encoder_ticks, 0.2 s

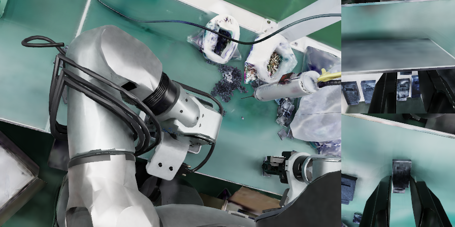R joints -71 -81 96 -17 -62 -36 30, 164 -220 15, -1 0 -100, -19 98 0, 18. L joints -89 37 -107 -24 20 11 -71, 164 50 23, -1 13 -99, 3 99 13, 21. Camera 72 229 689, 18 -28 -94, 28 -90 32
1236,1130,3140,1860,1341,1637,2386,18,1032,2467,832,1771,2277,2177,1243,21

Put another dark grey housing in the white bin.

1215,1105,3134,1835,1361,1616,2397,12,1032,2472,831,1762,2283,2185,1240,30
